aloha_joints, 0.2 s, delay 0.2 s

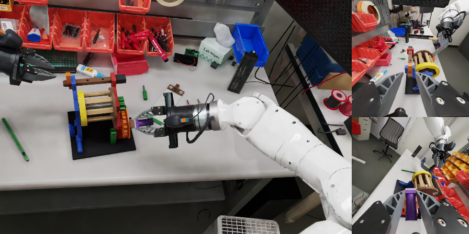R joints 40 -40 -54 -93 64 -38 43, 455 -36 188, 6 90 -43, 78 22 58, 23. L joints -31 -45 54 -48 -97 -2 -80, 565 220 225, 23 -83 -50, -96 -28 3, 26. Camera -15 -8 858, 60 -15 -79, 0 -98 18
[-0.535, -0.782, 0.941, -0.846, -1.697, -0.038, -1.399, 0.31, 0.706, -0.702, -0.944, -1.614, 1.110, -0.655, 0.746, 0.28]

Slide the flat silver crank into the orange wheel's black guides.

[-0.535, -0.782, 0.941, -0.846, -1.697, -0.038, -1.399, 0.31, 0.702, -0.710, -0.943, -1.612, 1.112, -0.642, 0.740, 0.00]
